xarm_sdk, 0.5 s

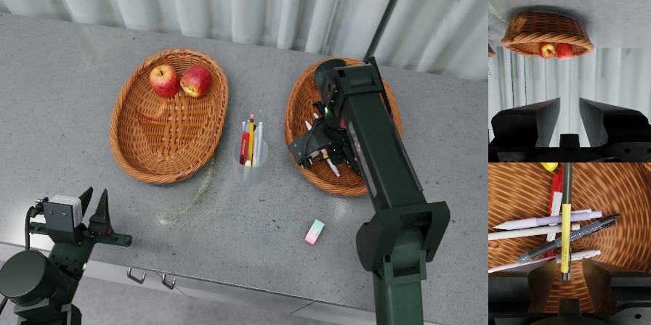R 483 -138 55, 3 -12 -99, -88 -48 3, 29. L 284 292 159, 98 -1 -19, 0 100 -1, 24. Camera 93 10 775, 42 5 -90, 14 -99 1
right.set_servo_cartesian([482.7, -137.9, 55.3, 178.2, -7.2, -60.9])
right.set_gripper_position(294)
left.set_servo_cartesian([283.6, 292.4, 158.8, -177.4, 78.9, -177.7])
left.set_gripper_position(248)

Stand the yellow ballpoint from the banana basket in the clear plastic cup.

right.set_servo_cartesian([484.9, -137.4, 42.8, 179.4, -7.5, -61.0])
left.set_servo_cartesian([283.5, 292.4, 158.6, -177.3, 78.8, -177.5])
left.set_gripper_position(255)
